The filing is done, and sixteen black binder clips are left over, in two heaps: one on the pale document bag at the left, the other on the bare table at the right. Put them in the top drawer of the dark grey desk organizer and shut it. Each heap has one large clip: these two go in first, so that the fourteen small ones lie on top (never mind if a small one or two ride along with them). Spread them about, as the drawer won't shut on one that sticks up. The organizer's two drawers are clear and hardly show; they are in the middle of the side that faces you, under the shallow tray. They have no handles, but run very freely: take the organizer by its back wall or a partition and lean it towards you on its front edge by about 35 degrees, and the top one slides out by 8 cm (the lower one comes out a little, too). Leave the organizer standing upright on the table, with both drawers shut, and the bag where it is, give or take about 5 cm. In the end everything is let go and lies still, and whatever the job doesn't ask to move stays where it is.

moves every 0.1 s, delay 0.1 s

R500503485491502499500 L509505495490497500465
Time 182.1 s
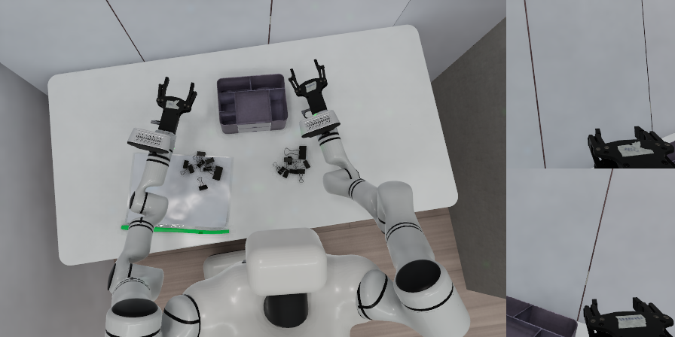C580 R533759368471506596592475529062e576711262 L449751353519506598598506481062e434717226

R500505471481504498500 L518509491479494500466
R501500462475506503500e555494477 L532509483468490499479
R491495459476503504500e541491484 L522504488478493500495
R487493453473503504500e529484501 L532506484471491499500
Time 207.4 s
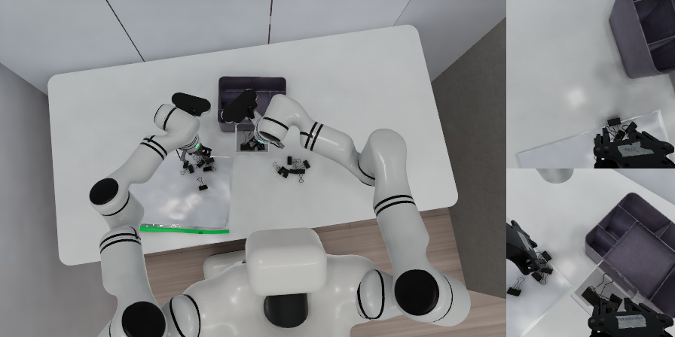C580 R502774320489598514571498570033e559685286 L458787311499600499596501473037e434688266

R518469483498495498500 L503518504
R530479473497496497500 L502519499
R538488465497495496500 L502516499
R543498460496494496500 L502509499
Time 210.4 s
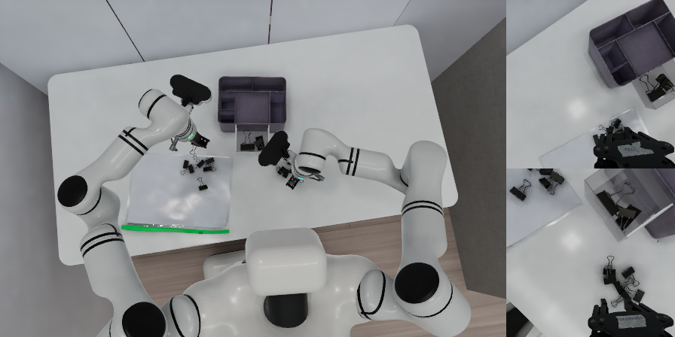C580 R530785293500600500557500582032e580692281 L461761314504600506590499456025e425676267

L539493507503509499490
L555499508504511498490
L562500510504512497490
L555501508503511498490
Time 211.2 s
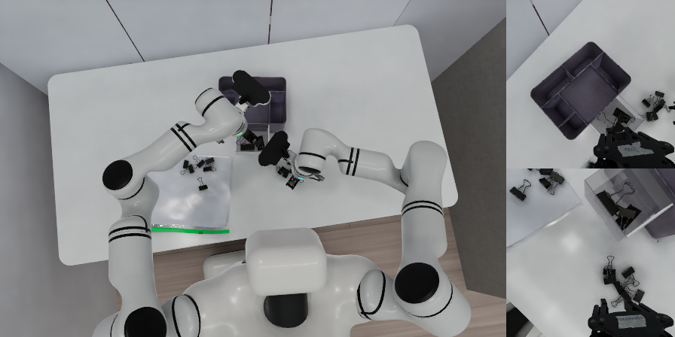C580 R530785293500600500557500582032e580692281 L493762320512598514575500433025e443678273

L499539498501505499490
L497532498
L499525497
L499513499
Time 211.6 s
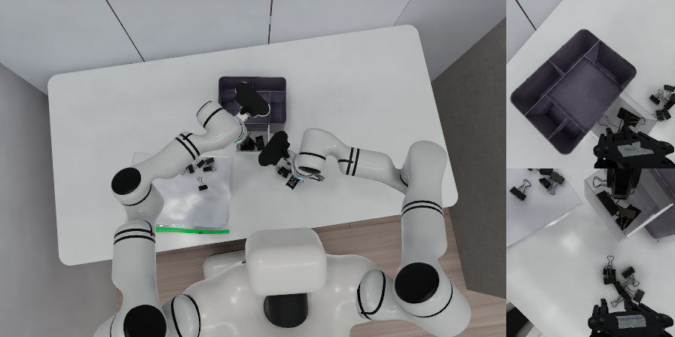C580 R530785293500600500557500582032e580692281 L494776320514598515570501429025e444684270

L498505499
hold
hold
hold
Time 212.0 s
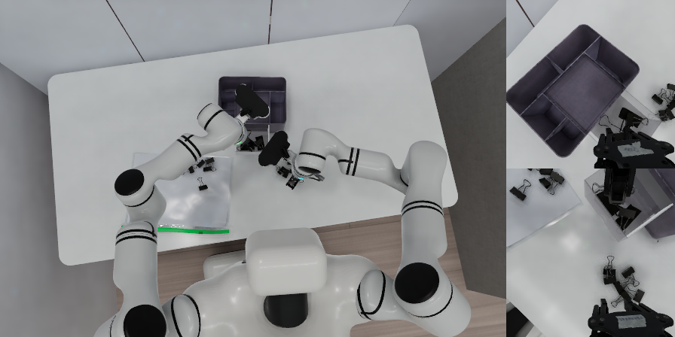C580 R530785293500600500557500582032e580692281 L494778320514598515571500429025e445686270

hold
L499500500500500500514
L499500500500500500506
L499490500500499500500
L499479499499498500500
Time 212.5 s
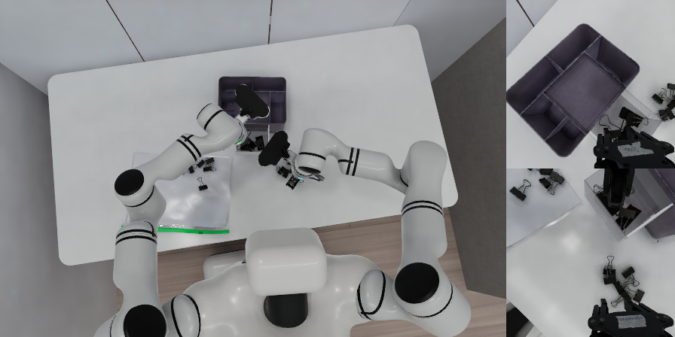C580 R530785293500600500557500582032e580692281 L493777319514598515571500430032e444685270

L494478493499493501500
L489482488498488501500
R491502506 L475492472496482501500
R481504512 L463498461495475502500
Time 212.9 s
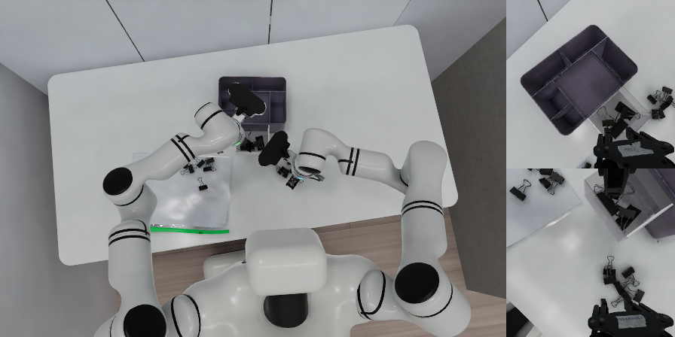C580 R530785294500600500557500582032e579692281 L490770315512598514581499441031e439683269

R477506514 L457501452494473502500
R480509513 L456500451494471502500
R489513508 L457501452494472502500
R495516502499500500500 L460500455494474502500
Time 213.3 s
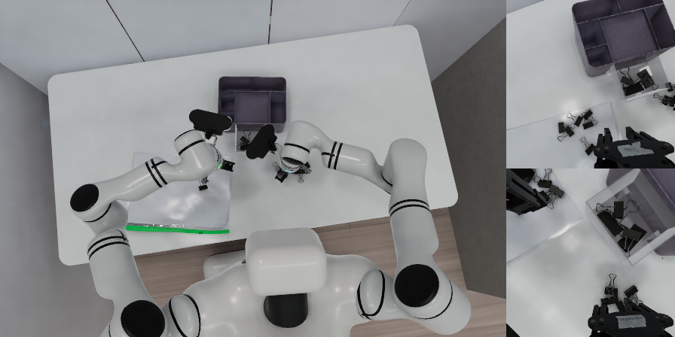C580 R522788298500600500556500583032e571692282 L474770296504600509598497481031e424686262

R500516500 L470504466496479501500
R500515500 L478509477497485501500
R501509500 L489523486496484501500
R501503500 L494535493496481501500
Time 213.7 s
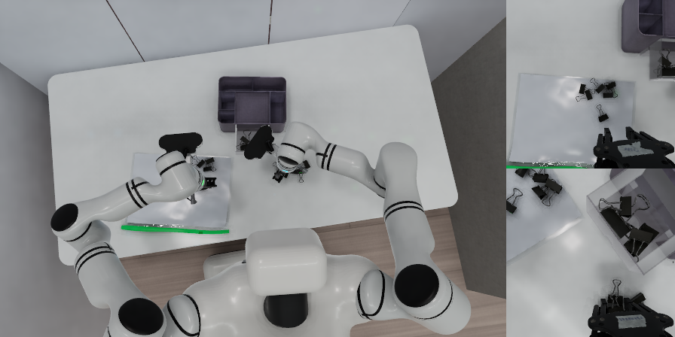C580 R521794299500600500556500583032e568695281 L463773285501600504599499511031e417690253

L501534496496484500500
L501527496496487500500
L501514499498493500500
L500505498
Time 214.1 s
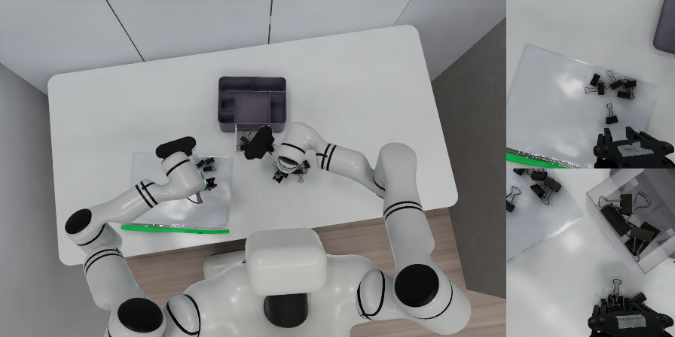C580 R521795299500600500556500583032e568695280 L462784283500600499595500532031e420696251

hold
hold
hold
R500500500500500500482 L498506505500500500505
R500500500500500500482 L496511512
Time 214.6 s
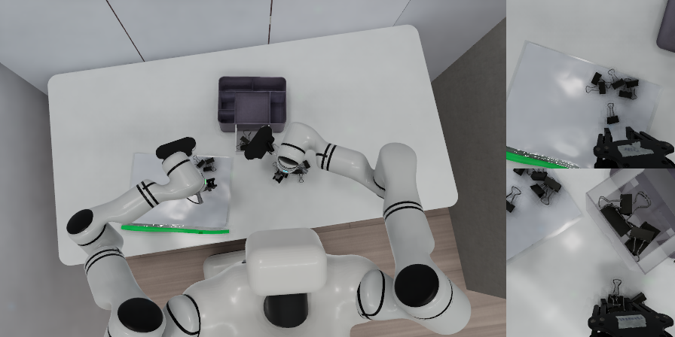C580 R521795299500600500556500583029e568695280 L462786284500600499595500533031e420696251

R500500500500500500490 L496515509
R500500500500500500491 L500517504
R500487500501501501491 L501517500
R500474500501502501491 L500515498
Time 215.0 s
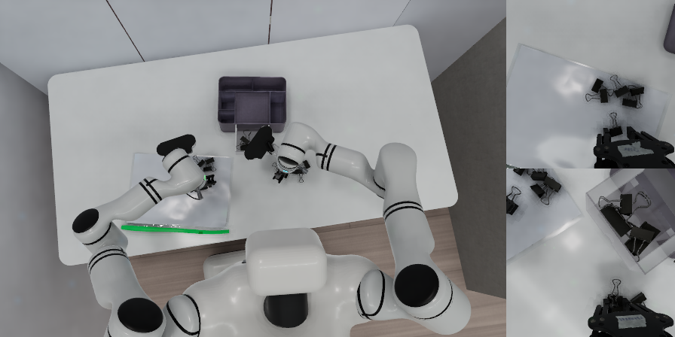C580 R521794299500600500557500582024e569694281 L461792287500600499595500533034e422698251

R500453501502511502490 L500509499
R499438501503520504490 L500503499
R498441502503517505490
R498451502503514504490
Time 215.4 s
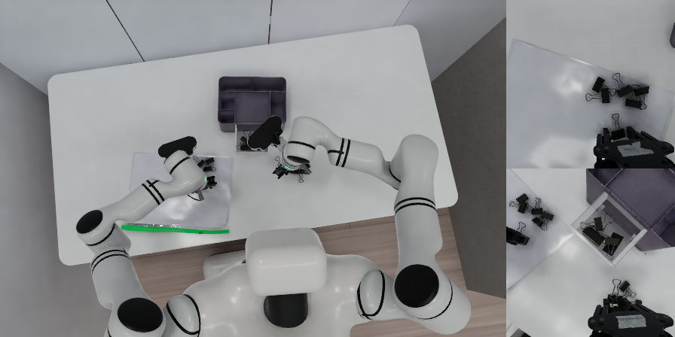C580 R521775299496600503572501569024e574688284 L461795286500600499594500533034e423699251

R489469510503513503490
R480484518502511503490
R467494528502515504490
R458498536503520505490
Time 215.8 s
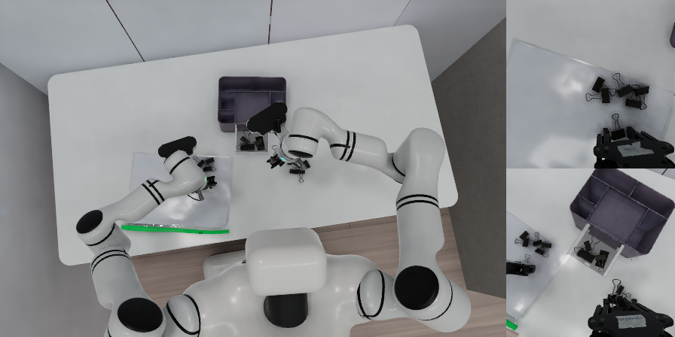C580 R515764304493599508585502553024e572684286 L461795286500600499594500533034e423699251

R463504529502517504490
R474509520501513503490
R488521510501511502490
R495530504501510502490
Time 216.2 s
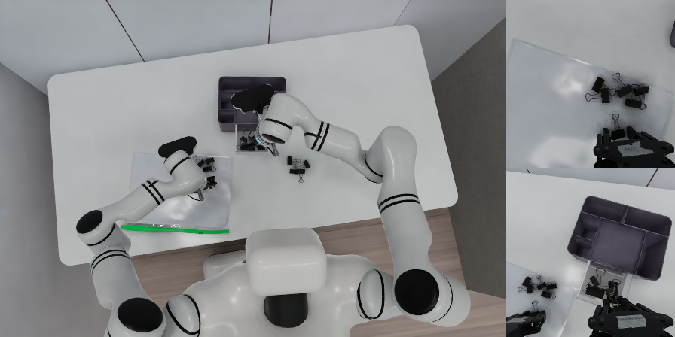C580 R502766316489599513594506533024e561684286 L461795286500600499594500533034e423699251

R500529497500506501490
R500523497
R500513498
R501505499
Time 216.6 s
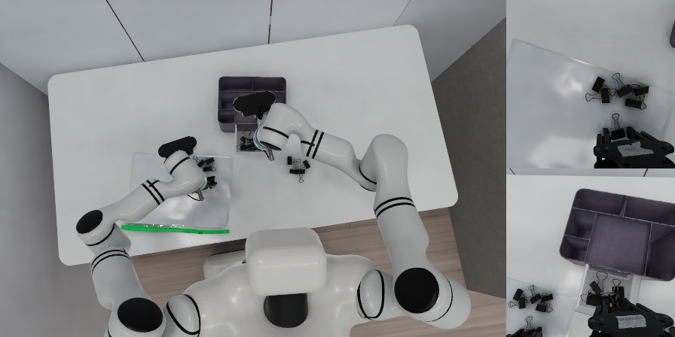C580 R501776316489598515596507526024e559689284 L461795286500600499594500533034e423699251

hold
hold
hold
R500500500500500500514 L500500500500500500465
R500500500500500500507 L500501500500500500465
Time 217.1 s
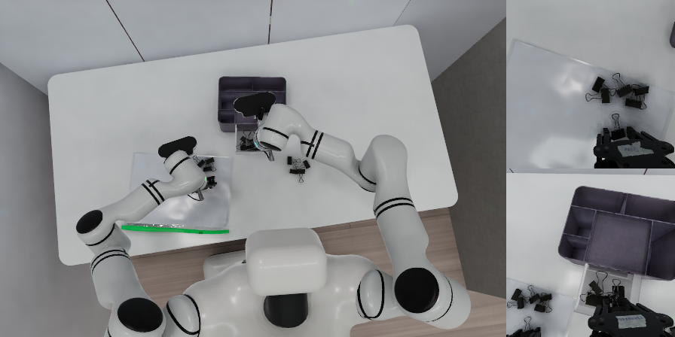C580 R502777316489598515596507526026e559689283 L461795286500600499594500533029e423699251

R500488499500498499500 L500501500500500500476
R500476499499497499500 L500501500500500500476
R505474496499494499500 L500490500500500500476
R512478492499493498500 L500479500
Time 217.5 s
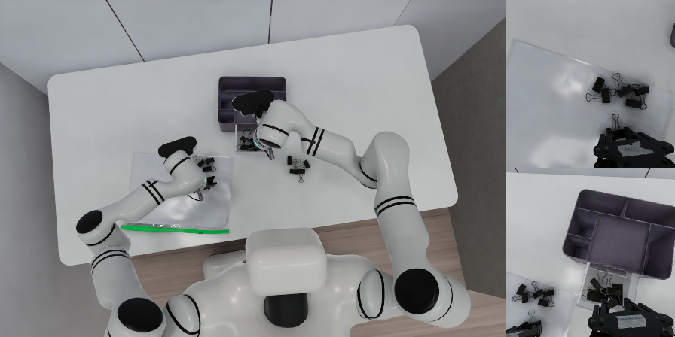C580 R502771315489599513595506529031e561687285 L461794286500600499595501533024e423699251

R527488476498488497500 L506465507505508501490
R540495465497484496500 L512456513511516502490
R548500458496483495500 L518453517513519501490
R546500460497483495500 L518455516512519502490
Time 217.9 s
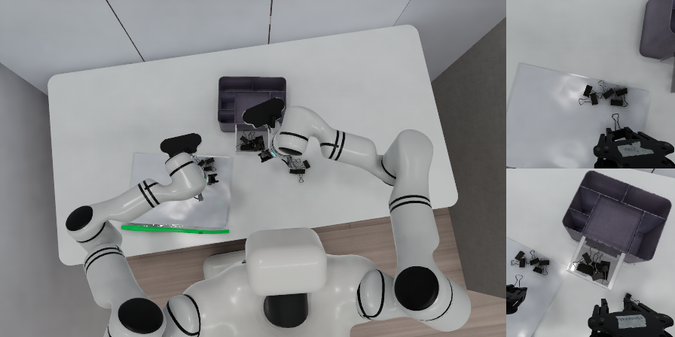C580 R514767304492599508589503546031e571686285 L464780289499600508598500519024e420694253

R535505469497486496500 L514465514510515502490
R524511479498490497500 L510475510507510501490
R512528490498489497500 L504488505503505500490
R504542496497487497500 L502496503
